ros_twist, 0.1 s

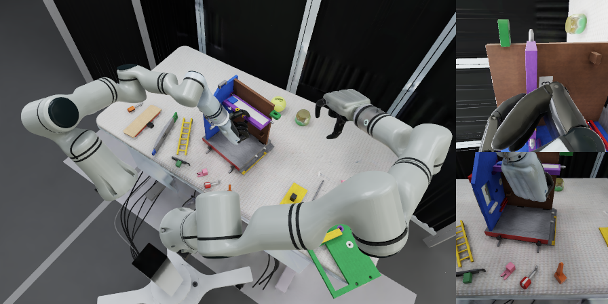R 426 -271 348, -30 30 -91, 64 77 4, 65, tips -20 85 123, -33 140 137, -29 87 77, -41 86 60, -60 81 54. L 454 -22 191, 100 -4 -9, -9 2 -100, 11, tips 14 97 106, 40 108 134, 36 84 80, 48 85 63, 64 81 53. Camera -136 -338 976, 46 31 -83, 57 -82 0

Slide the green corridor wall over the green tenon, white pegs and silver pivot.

right_twist: {linear: {x: 0.000, y: 0.000, z: 0.000}, angular: {x: 0.00, y: 0.00, z: 0.00}}
right_gripper: {position: 0.072}
right_thumb: {thumb_x: 0.000, thumb_y: 0.000, thumb_z: 0.000}
right_index: {index_x: 0.000, index_y: 0.000, index_z: 0.000}
right_middle: {middle_x: 0.000, middle_y: 0.000, middle_z: 0.000}
right_ring: {ring_x: 0.000, ring_y: 0.000, ring_z: 0.000}
right_little: {little_x: 0.000, little_y: 0.000, little_z: 0.000}
left_twist: {linear: {x: 0.005, y: 0.026, z: 0.003}, angular: {x: 0.00, y: 0.00, z: 0.00}}
left_gripper: {position: 0.000}
left_thumb: {thumb_x: 0.000, thumb_y: 0.000, thumb_z: 0.000}
left_index: {index_x: 0.000, index_y: 0.000, index_z: 0.000}
left_middle: {middle_x: 0.000, middle_y: 0.000, middle_z: 0.000}
left_ring: {ring_x: 0.000, ring_y: 0.000, ring_z: 0.000}
left_little: {little_x: 0.000, little_y: 0.000, little_z: 0.000}
